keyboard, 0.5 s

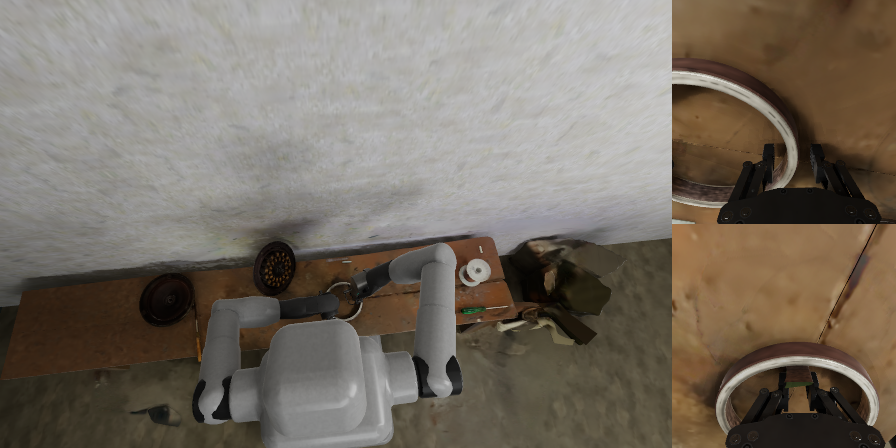R 53 1373 256, -8 100 -4, 44 0 -90, 17. L -61 1372 209, -5 99 12, -93 0 -36, 34. Camera 1393, -1 92 39, 100 1 0

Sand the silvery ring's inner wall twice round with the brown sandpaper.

R> w1 x17 L> a4 f1 w27 e21
